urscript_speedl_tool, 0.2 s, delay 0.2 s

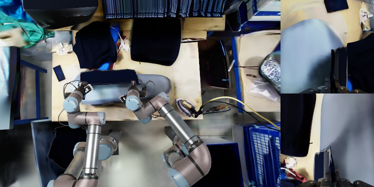R -43 1304 151, -1 90 43, 2 43 -90, 9. L -390 1300 142, -1 90 43, -2 -43 90, 9. Camera 1543, 0 100 7, 100 0 0

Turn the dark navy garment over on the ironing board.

speedl(in_tool([0.001, 0.059, 0.009, 0.00, 0.00, 0.00]), a=5) # right
rq_move(254) # right
speedl(in_tool([0.003, -0.061, 0.006, 0.00, 0.00, 0.00]), a=5) # left
rq_move(255) # left
